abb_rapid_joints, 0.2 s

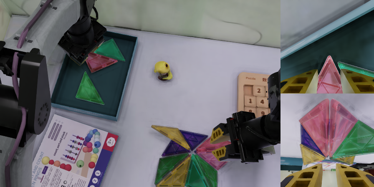R joints -3 94 57 -64 -35 72, 233 -146 77, -13 57 -81, -98 -22 0, 16. L joints -7 134 110 -66 -1 -63, 448 178 22, 0 1 -100, 83 -56 0, 27. Camera 56 -2 817, 35 4 -94, 11 -99 0
T_ROB_R: MoveAbsJ [-2.5,93.8,56.7,-63.7,-34.6,71.5], vmax, fine, tool0;
T_ROB_R: g_MoveTo 16.2;
T_ROB_L: MoveAbsJ [-6.5,134.3,109.7,-65.5,-0.5,-62.7], vmax, fine, tool0;
T_ROB_L: g_MoveTo 27.2;

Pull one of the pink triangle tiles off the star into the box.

T_ROB_R: MoveAbsJ [-2.5,93.8,56.7,-63.8,-34.6,71.5], vmax, fine, tool0;
T_ROB_R: g_MoveTo 17.2;
T_ROB_L: MoveAbsJ [-6.6,134.1,109.6,-65.7,-0.5,-62.7], vmax, fine, tool0;
T_ROB_L: g_MoveTo 13.3;
